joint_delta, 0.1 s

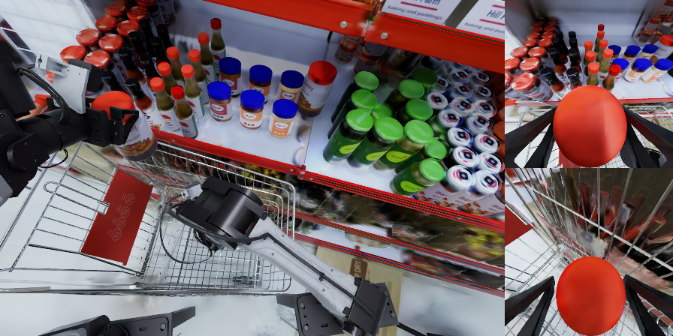R joints 51 168 75 51 27 18, 367 102 -214, 77 23 -60, 33 -94 7, 97. L joints 7 81 54 -9 26 17, 412 205 203, 78 -35 -52, -41 -91 1, 82. Camera 61 -9 583, 45 -11 -88, -12 -99 6

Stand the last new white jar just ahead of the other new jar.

R500500498499503499460 L500500500500500500459
